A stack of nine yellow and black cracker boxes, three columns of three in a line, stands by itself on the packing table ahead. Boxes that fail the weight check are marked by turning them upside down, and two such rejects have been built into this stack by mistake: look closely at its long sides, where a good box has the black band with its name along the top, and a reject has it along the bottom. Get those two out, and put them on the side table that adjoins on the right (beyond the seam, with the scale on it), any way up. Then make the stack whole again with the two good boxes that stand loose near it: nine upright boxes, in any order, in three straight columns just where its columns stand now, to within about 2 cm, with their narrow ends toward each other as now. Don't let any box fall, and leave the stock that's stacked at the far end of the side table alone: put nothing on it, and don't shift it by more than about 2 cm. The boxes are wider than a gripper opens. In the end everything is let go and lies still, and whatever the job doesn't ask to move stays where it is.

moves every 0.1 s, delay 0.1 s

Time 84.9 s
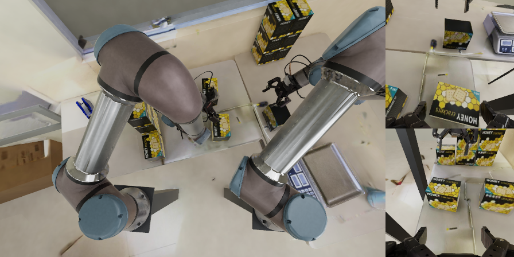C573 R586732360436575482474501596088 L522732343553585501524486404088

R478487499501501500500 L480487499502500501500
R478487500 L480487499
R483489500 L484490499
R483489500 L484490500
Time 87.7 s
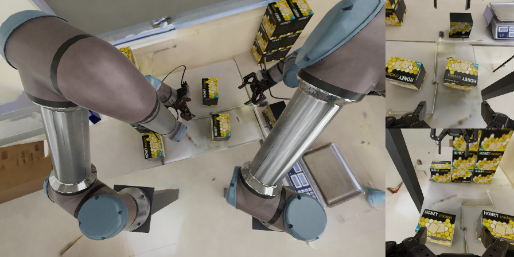C573 R550715356436575483475501597088 L488715342547588507523495403088

R482490500 L483491499
R481491500 L483491499502500501500
R480490499 L481491499
R478490499 L479490498
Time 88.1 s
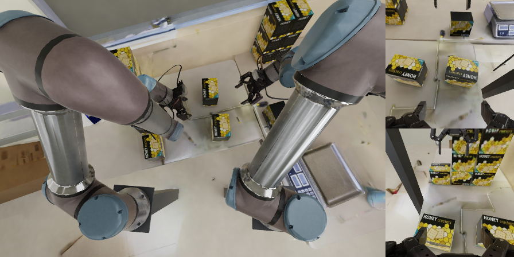C573 R545713356436575483475501597088 L484713341547588507523496403088

R477489499501501500500 L478490498
R477489499 L478490498502500501500
R477489499 L478490499
R477489499 L478490499
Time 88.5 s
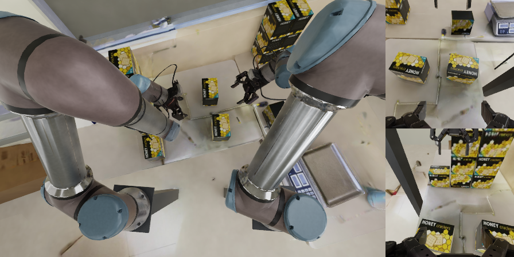C573 R540711356436575483475501597088 L479711341546588508523497403088

R477489499 L478490499
R477489499 L477490499502501500500
R476490499 L477490498
R476490499 L477490498
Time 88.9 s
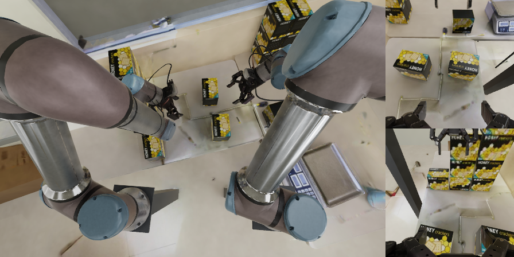C573 R534709355436575484476501597088 L474709341545589509523499403088

R476490499 L477491498
R476490499 L477491498
R476490499 L477491498501500500500
R476490499 L477491498
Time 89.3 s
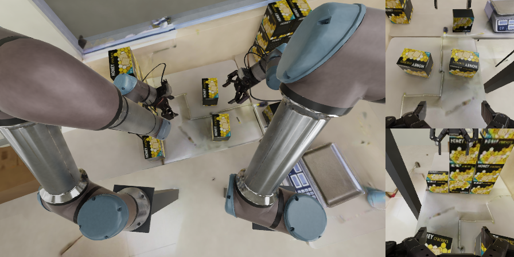C573 R529707355436575484476501597088 L468707341546588510522499403088

R481491500 L482492498
R481492500 L481492498502500500500
R481492499 L481493498
R479492499 L479492498
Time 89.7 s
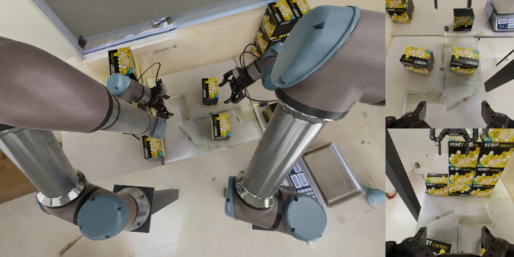C573 R524705354436575484476501597088 L463705340545588511523500403088

R478491499 L478492498502501499500
R477491499 L477492498
R477491499 L477492498
R477491499 L477492498
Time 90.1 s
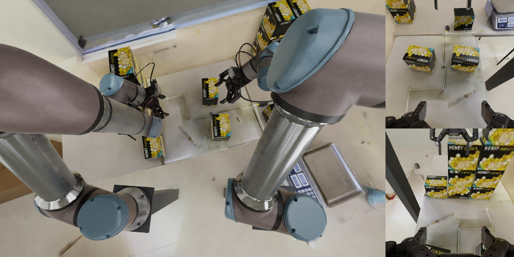C573 R519704354436575484476501597088 L458703340546588512522502403088

R477491499500501500500 L476492498501500499500
R482493499 L482494498
R482493499 L481494498
R481494499 L481494498501500498500
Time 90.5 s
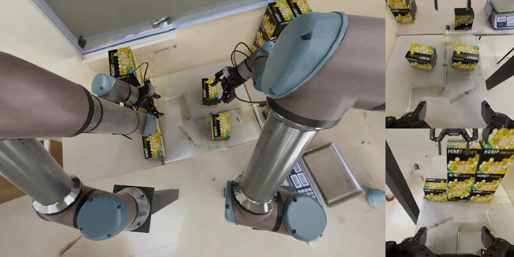C573 R514702353436575484476501597088 L453702340546588512522502403088

R480493499 L479494498
R478493499 L478494498
R477493499 L477494498501501498500
R477493499 L477494498
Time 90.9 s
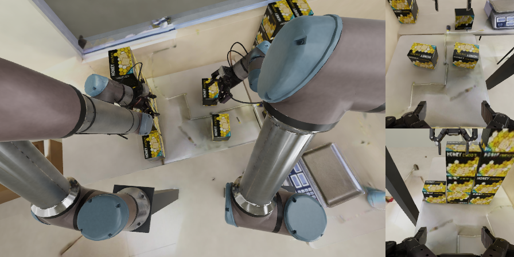C573 R509701353436575484477501597088 L448701339547587513522502403088

R477493499 L476493498
R477493499 L476493498501501498500
R481494500 L481494499
R481494500 L481495499
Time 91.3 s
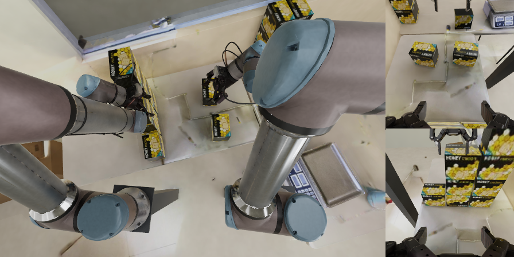C573 R504700352436575484477501597088 L442700339548587513522502402088

R481494500 L481495499501500498500
R480494500 L479495499
R479494500 L478495499501500498500
R478494500 L477495498
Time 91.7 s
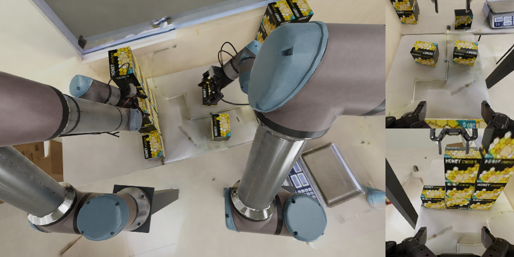C573 R499699352436575484477501597088 L437699338549586513522502402088

R477494500 L476495498501500497500
R477494501 L476495498
R478494501 L477495499
R478495501 L477496499
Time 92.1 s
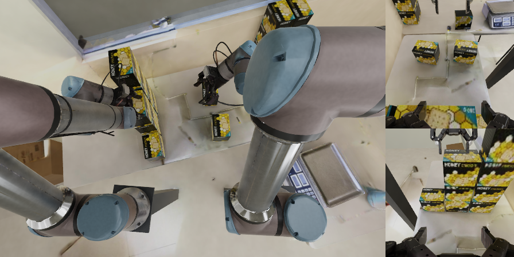C573 R494698351436576484477501597088 L432698338551585513522502402088

R478496500501501500500 L477496499501501498500
R477497500 L477497499
R477497499 L476497499501501498500
R476497499 L476497499
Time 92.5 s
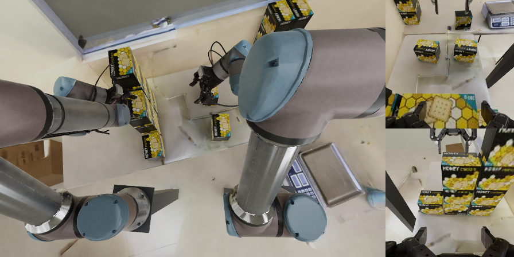C573 R489697351437576485477501597088 L426697337552584514521503402088

R476497499 L476497498500500498500
R476497499 L476497498
R477497500 L477497498500500497500
R477498500 L477497499
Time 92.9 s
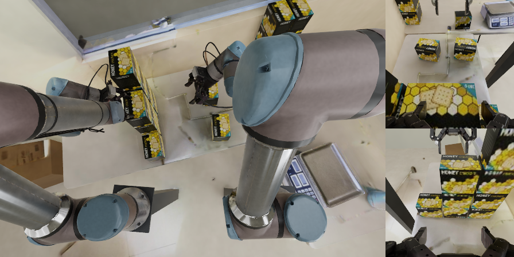C573 R483697351437576485477500597088 L420697337553584513521502402088

R476499500 L477498499
R476499500 L477499499
R475500499 L477500499500500498500
R475500499 L476501499
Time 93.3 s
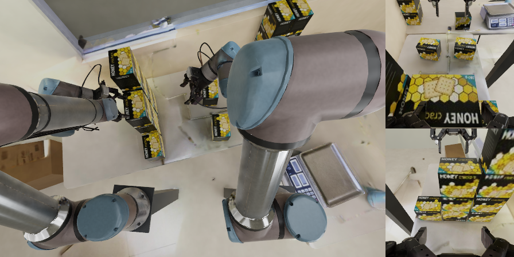C573 R478697350437576485477500597088 L415697337555583513521502402088

R474500499 L476501499500501497500
R478500500 L480501499
R479501500 L482502499
R479502500 L483502499
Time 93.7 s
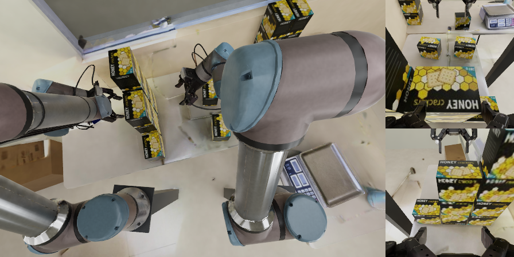C573 R472697350437576485477500597088 L409697336556582513521501402088

R477503499 L483503499500500498500
R476503499 L482504499
R476503499 L482504500
R476504499 L484505500500500498500
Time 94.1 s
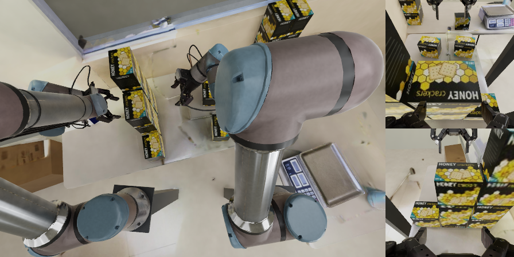C573 R467698349437576485477500597088 L405698336557581513521501402088

R476505499500501500500 L485506501
R476506499 L486507501
R476507500 L487507501500500498500
R479506500 L489507501
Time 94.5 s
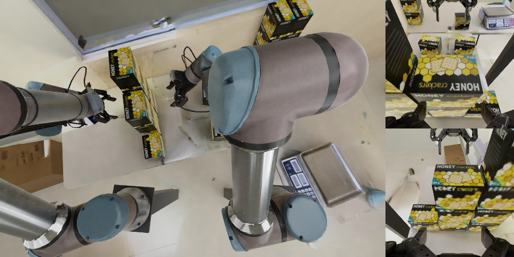C573 R461699349437576485478501598088 L401699336558580513521500402088

R479507500 L491507501
R479508500 L492508501500500498500
R479509500 L493509501
R479509500 L493509502500501498500
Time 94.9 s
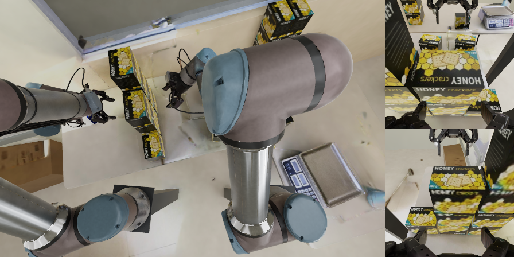C573 R456701349437576485478501598088 L399701336559580513521500402088

R482508500 L494508502
R483508500 L495508502500501498500
R484508500 L497508502
R484508500501500499500 L498508502
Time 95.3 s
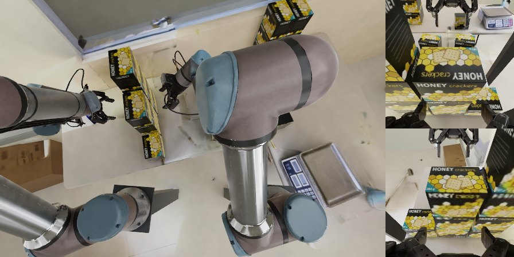C573 R452704348437576485478501598088 L397703337560579512520500402088

R485507500 L498508502501500498500
R486507500 L499508502
R487506500 L499507502
R488506500 L499506502
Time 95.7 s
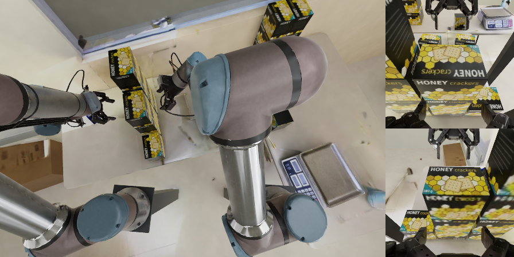C573 R448706348437576486478500598088 L397705337561578512520499402088

R490505500 L499506502
R491504500 L499504501
R492504501 L499504501
R493504501 L500504501
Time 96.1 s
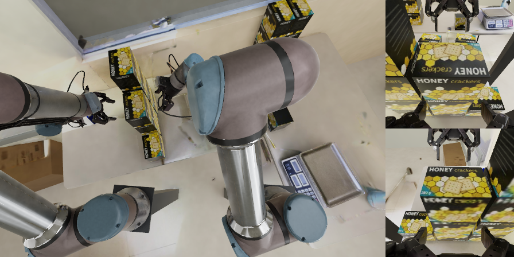C573 R446707348437577486478500598088 L396707337562578512520500402088

R494503501 L500504502
R494503501 L500503502501500499500
R494503501 L500503502
R495503501 L500503502
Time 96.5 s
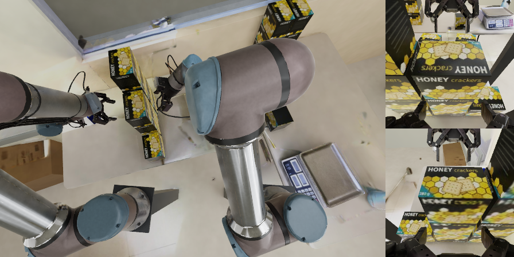C573 R444708348437577486478500598088 L396708337562578512520500402088

R495502501 L500502501
R496502501 L500502501
R496502501 L500502501
R496502501 L501502501
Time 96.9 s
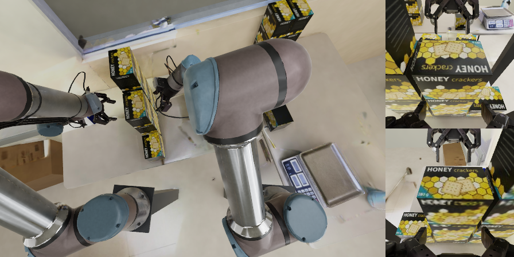C573 R443709348437577486478500598088 L396709338562577513520500402088

R496502501 L501502501
R496501501 L501502501
R496501500 L501502501
R496501500 L501502501
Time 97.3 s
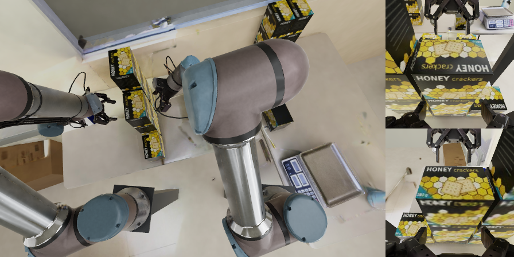C573 R443710348437577486478500598088 L396709338562577513520500402088

R496502500 L501502501500500499500
R496502501 L501502501
R496501501 L500501502
R497501501 L500501501
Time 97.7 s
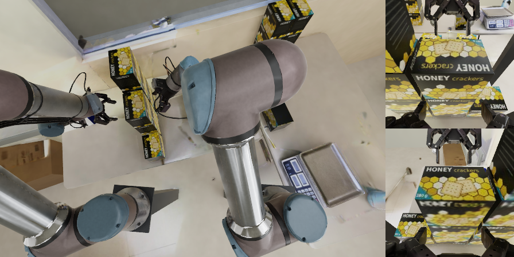C573 R442710347437577486478500598088 L397710338562577513520500402088

R498500501
hold
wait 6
R495503499 L505503501
R491507498 L510507502
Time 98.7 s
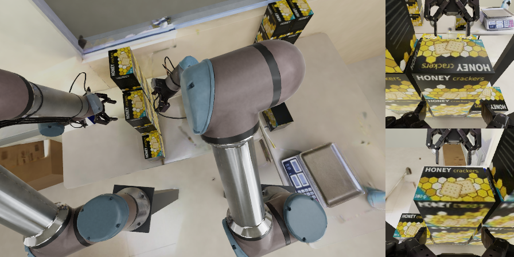C573 R441710348437577486478500598088 L397710338563577513520500402088

R486510497 L514510503
R483513497 L518513503
R482514496 L519514504
R483514497 L518514503
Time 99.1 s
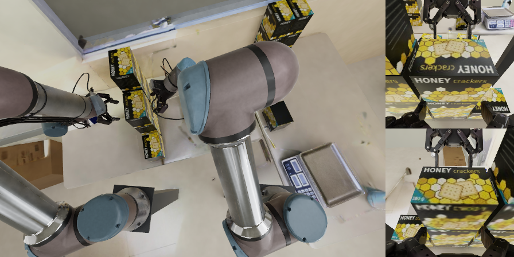C573 R438712347437577486478500598088 L399712339563577513520500402088

R483512496 L518512503
R483510497 L517510503
R485508497 L516508503
R487506497 L514506503
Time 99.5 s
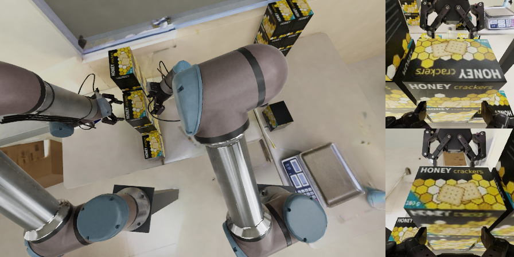C573 R434715346437577486478500598088 L403715340563577513520500402088

R488504497 L513504502
R490502498 L511502502
R490501498 L511501502
R492501498 L509500501
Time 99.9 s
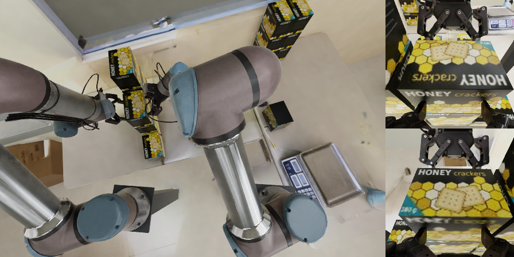C573 R431716346437577486478500598088 L406716340563577513520500402088

R493501498 L508500501
R494500498 L507500501
R495499498 L506499500
R495495498 L506495500
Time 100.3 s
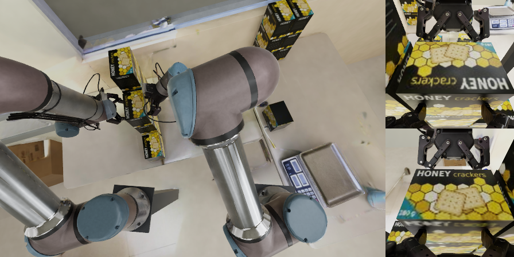C573 R430716346437577486479500598088 L407716341562577513521500402088

R495491498 L506492500
R495487498 L506488500
R494484499 L505484500
R494482498 L505482500
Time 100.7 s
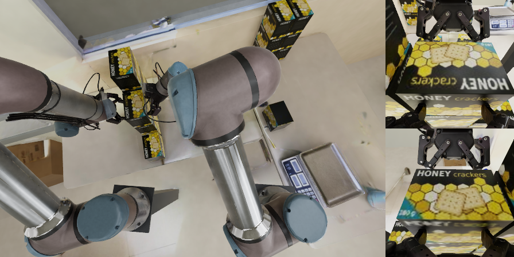C573 R430715346438577486479500598088 L408715341562577513521500402088

R494480498 L505481500
R495483498 L505485500
R495487497 L506489500
R495491498 L506493500
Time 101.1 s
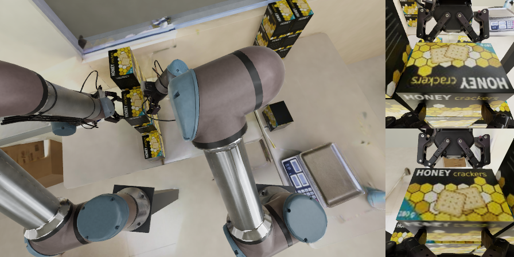C573 R430712346438577486479500598088 L407711341562577513520500402088

R495493498 L506496500
R495495498 L506497500
R495495498 L506498500
R495495498 L506498500
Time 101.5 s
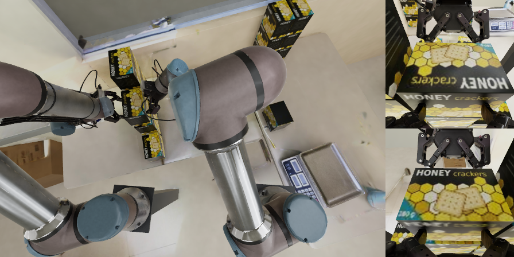C573 R430711346438577486479501598088 L407710341562577513521500402088

R495496498 L506498500
R495496498 L506498500
R495496498 L506498500
R495496498 L506498500
R495496498 L505498500
R495496498 L505498500
R495496498 L505498500
R496495492 L507498495
R497494487 L508497489
R498494481 L509497484
R499494477 L510497479
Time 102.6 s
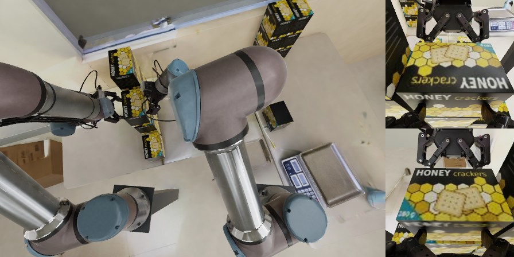C573 R431711345438577486479501598088 L408710340562577513521500402088

R499494475 L510497477
R500494474 L511496476
R500494474 L511496476
R500494476 L510496479
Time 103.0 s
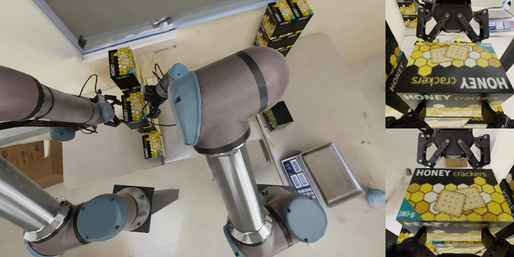C573 R432711339438577486479501598088 L409710335562577513521500402088

R500494476 L510497479
R500494477 L511497479
R500495475 L511497478
R500495474 L511497477
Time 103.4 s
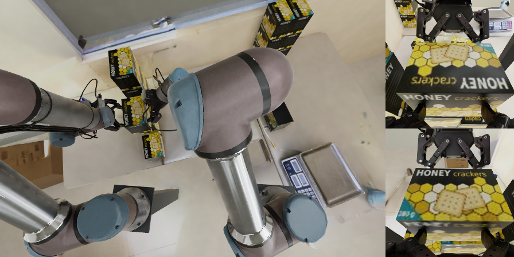C573 R433710334438577486479501598088 L410709329562577513521500402088

R500494474 L511497476
R500495474 L511497476
R500495473 L511497476
R500494473 L511497475
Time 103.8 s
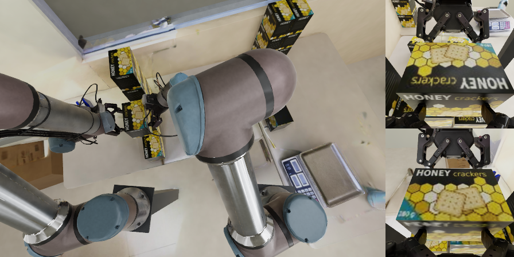C573 R434710329438577486479501598088 L411709324562577513521500402088

R499495479 L510497481
R499496479 L510497481
R499496478 L510498481
R500496477 L510498479
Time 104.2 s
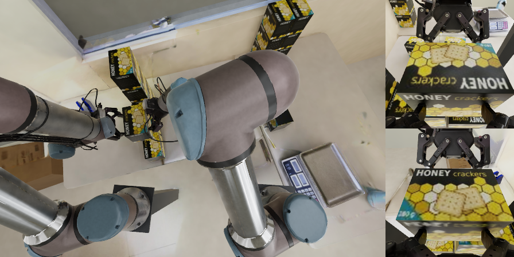C573 R435710323438577486479501598088 L412709319562577513521500402088

R500497475 L511499477
R500497475 L511499477
R500498474 L511499476
R500497476 L510499479
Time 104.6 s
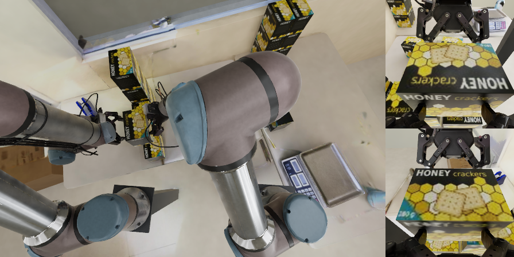C573 R436710318438577486479501598088 L413709313562577513521500402088

R500498476 L510500479
R500500477 L511502479
R500502476 L511504478
R499501479 L510503482
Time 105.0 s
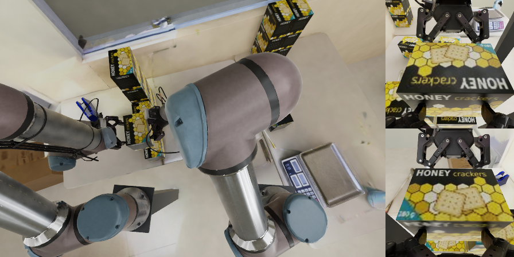C573 R437710313438577486479500598088 L414709308562577513521500402088

R499504479 L509506482
R498506481 L509509483
R498507483 L509509486
R498510484 L508512487
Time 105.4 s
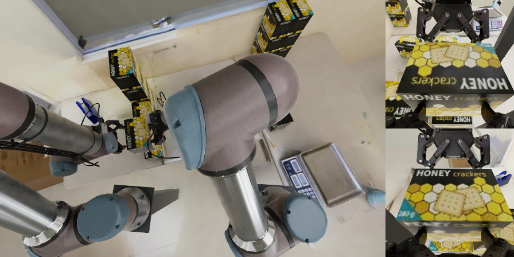C573 R438711309438577486479500598088 L415711304562577513521500402088

R498513486 L508514488
R497514488 L508515491
R497517490 L508517493
R497518492 L507519495
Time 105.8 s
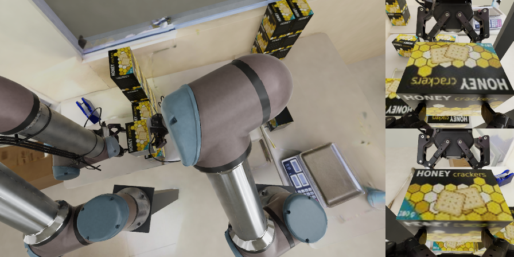C573 R439715306438577487479500598088 L416714301562577513521500402088

R496520494 L507521496
R495519496 L506520498
R495520498 L505521500
R495520499 L505521502
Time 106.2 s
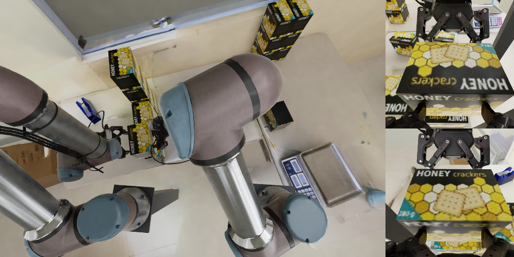C573 R439720305438577486479500598088 L417719300562577513521500402088

R494521501 L505522503
R494522502 L505522505
R494522502 L505523505
R494522502 L505522505
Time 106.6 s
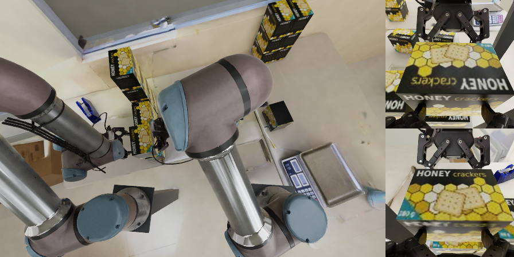C573 R439725305438577486479500598088 L416725300562577513521500402088

R494521502 L505522505
R494522503 L504523505
R494522503 L504523505
R494521502 L504522505
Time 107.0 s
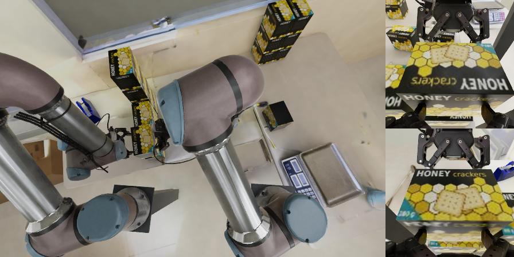C573 R439731306438577486479500598088 L416731301562577513521500402088

R494519502 L504520505
R494518502 L504519505
R494517502 L505517504
R495515501 L505516504
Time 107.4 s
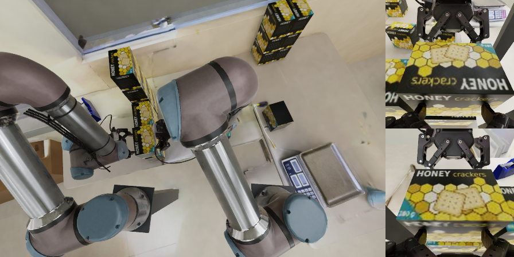C573 R439736307438577486479500598088 L416736302562577513521500402088

R495513501 L505514503
R494512501 L505513503
R494509501 L505510503
R495507500 L505508502
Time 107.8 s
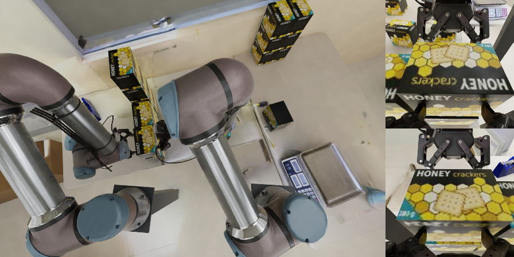C573 R439740308438577486479500598088 L416740303562577513521500402088

R495506499 L505507502
R495506499 L505507501
R495506499 L505507501
R495506499 L505507501
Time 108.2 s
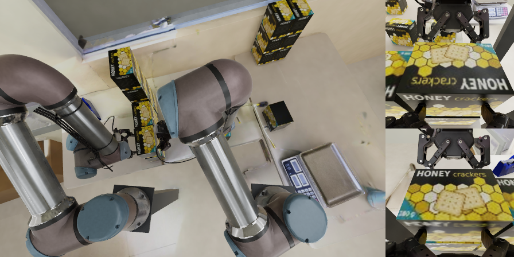C573 R439742308438577486479500598088 L416742303562577513521500402088

R495504499 L505505501
R495503498 L505505501
R495503499 L505504501
R495503499 L505504501
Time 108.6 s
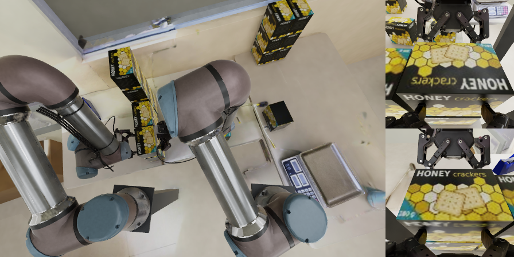C573 R439744308438577486479500598088 L416744303562577513520500402088

R495502498 L505504501
R495502498 L505503500
R494501498 L505503500
R494502499 L505502501
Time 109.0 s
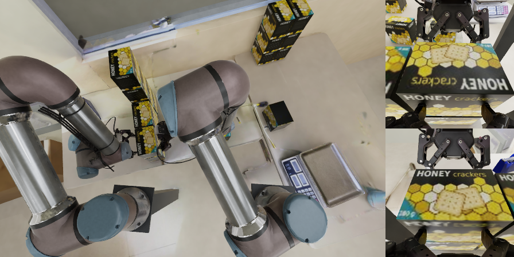C573 R439745308438577486479500598088 L416745303562577513520500402088

R495501498 L505502500
R495501498 L505502500
R495502498 L505503500
R495502499 L505503501
